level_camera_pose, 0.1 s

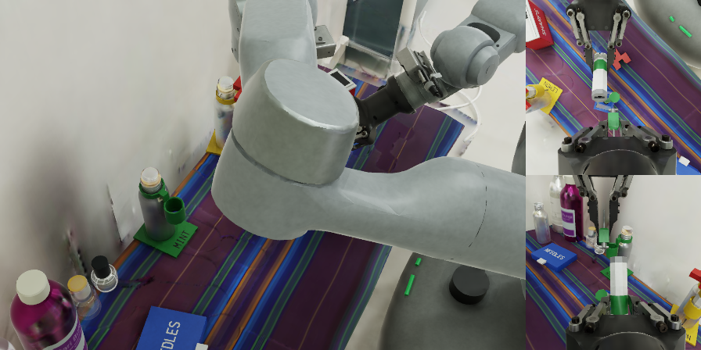R 74 888 764, -82 53 -20, -31 -13 94, 25. L 9 822 710, -4 99 10, 33 10 -94, 16. Camera 1068, 0 78 62, 100 0 0
R519722441418553480469487594025 L502706428496599510533510406016

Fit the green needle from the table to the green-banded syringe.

R519722441418553480469487594000 L503705430493599510532512406000
